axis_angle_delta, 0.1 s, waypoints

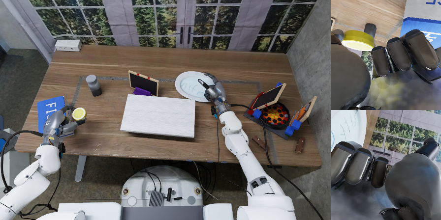R 664 -199 136, 49 86 9, -76 38 53, 95, tips -71 -105 234, -75 -221 233, -25 -143 134, -4 -144 128, 9 -151 122. L 455 368 145, 46 -39 -80, 63 78 -2, 58, tips -89 125 225, -90 194 225, -40 140 131, -21 144 128, -4 149 121. Camera -2 -2 986, 50 -2 -86, -1 -100 1

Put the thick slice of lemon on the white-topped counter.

left position: 0.7 -3.6 0.1; rotation: 0.08 -0.16 -0.98 6.1; gripper: 1.5
